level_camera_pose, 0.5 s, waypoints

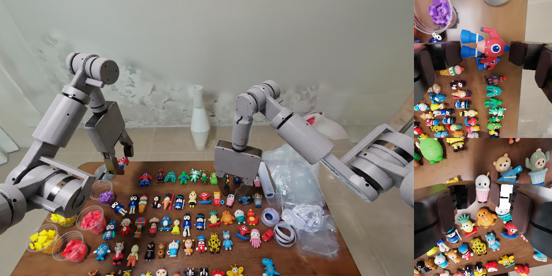R 101 744 452, 0 100 0, 93 0 -36, 36. L -364 671 554, 0 100 0, 14 0 99, 66. Base. Camera 801, 0 68 73, 100 1 0
R525686363500600500593500464036 L409668389500600500514500599066 B500500500

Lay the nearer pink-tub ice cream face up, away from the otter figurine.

R525687363500600500593500464033 L409668389500600500514500599060
